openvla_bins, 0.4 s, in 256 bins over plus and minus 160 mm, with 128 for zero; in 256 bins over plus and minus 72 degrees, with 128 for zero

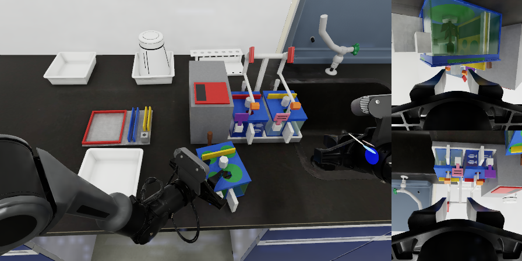R 272 19 436, -6 -23 97, -100 6 -5, 30. L 42 98 572, 66 -34 67, -72 -54 43, 37. Camera 604, 3 -66 -75

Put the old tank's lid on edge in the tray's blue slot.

128 123 114 136 127 128 88 128 128 129 128 128 128 113
